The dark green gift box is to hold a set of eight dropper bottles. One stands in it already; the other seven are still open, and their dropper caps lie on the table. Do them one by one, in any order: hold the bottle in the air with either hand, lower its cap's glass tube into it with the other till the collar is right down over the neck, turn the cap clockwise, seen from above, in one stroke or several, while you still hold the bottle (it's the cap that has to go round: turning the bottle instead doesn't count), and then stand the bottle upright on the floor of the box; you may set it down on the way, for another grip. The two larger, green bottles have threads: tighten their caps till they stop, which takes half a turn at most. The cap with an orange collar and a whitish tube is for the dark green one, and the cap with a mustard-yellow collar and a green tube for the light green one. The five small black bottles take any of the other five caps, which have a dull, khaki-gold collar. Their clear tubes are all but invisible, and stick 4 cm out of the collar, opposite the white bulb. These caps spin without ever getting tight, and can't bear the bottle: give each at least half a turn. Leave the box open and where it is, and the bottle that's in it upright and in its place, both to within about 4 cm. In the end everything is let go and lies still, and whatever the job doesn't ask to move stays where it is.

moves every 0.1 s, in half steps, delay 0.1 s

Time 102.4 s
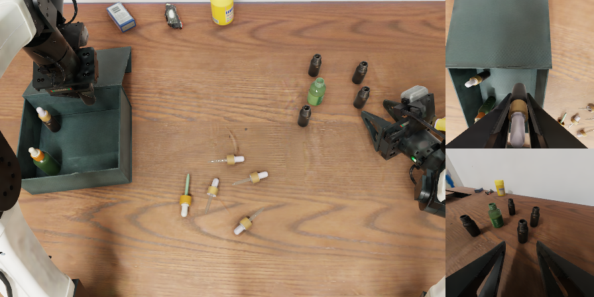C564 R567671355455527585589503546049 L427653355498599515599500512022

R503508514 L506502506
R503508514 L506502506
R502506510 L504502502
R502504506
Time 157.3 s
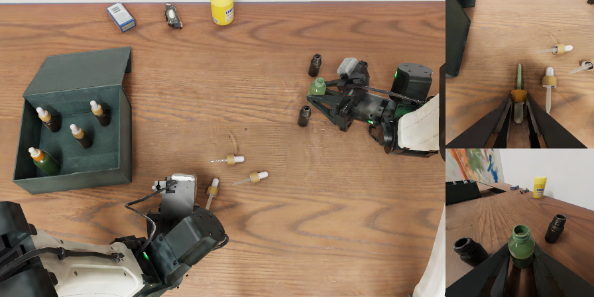C564 R539674368420526554556503583033 L474679310504565576600501493022

R523466479 L498450510
R539448472 L503424518
R552424461 L521398527497496480490
R554400457512498497490 L537390528489494471490
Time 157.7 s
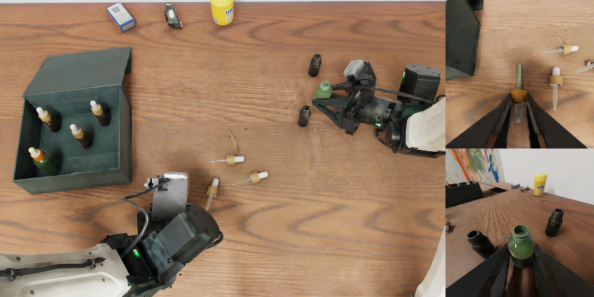C564 R544673364420529552557510582033 L470672310499568574600505496022

R515394439518482497490 L567398525468486450490
R476402419520468497490 L589412520453478432490
R437424405522458499490 L603424513440468421490
R415438402526452499490 L606434505430464417490
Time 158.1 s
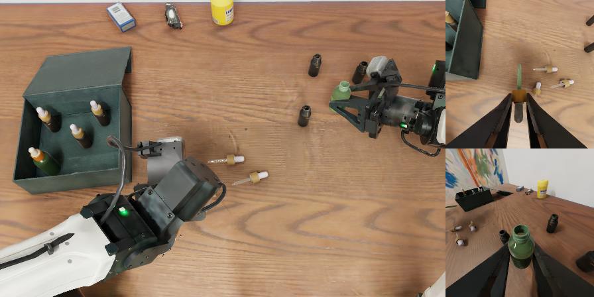C564 R545662353416530545550513586033 L477658314506581559598485511022

R399448399526448501490 L602434497426458417490
R395454397526448501490 L600424493424454420490
R399460399528448503490 L594412489422450424490
R401466401526450505490 L590404492420446426490
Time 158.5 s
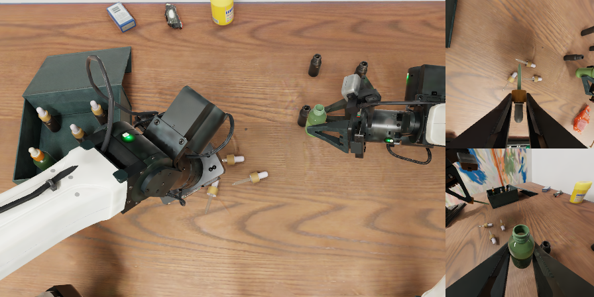C564 R528659337407530521526514596033 L487649314523593529582466546022

R405474400526450505490 L584394492419444430490
R407480400524452507490 L580386492417444432490
R416484410524456507490 L572384493419448438490
R424486416520462509490 L566384493423452442490
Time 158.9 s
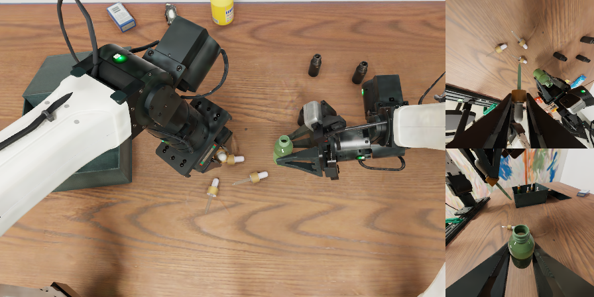C564 R513659322404529498500509600033 L495636315544590502552473581022

R441484431514470509490 L561414487438466451490
R455484442508476508490 L559442479450478460490
R470480461508484508490 L549472470465492472490
R476482469508488508490 L541488470479500481490
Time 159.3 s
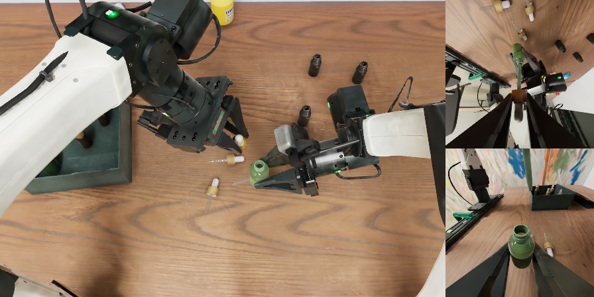C564 R505660313405528485486505599033 L501629314558580488535488593022

R485482477506492508490 L531496472487504485490
R491480480504494508490 L527504473489508488490
R495480484504496508490 L519500475492506490490
R495480486504496508490 L517494481494506490490
